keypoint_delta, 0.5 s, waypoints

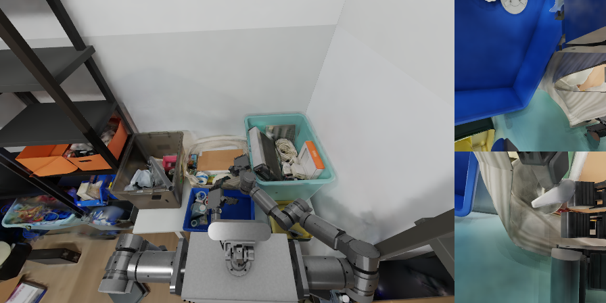R 70 1047 734, 17 98 -2, -40 6 -91, 9, tips -60 -81 123, -62 -99 123, -34 -105 113, -6 -90 64. L -13 1027 552, 77 60 21, -36 15 92, 124, tips -62 51 146, -99 198 124, -69 212 123, -11 105 32. Camera 1214, -2 75 66, 100 3 0

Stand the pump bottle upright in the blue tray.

R494475501494501500498501508t500500500i500500500m500500500r500500500 L500500500501499496498501504t500501500i500500500m500501500
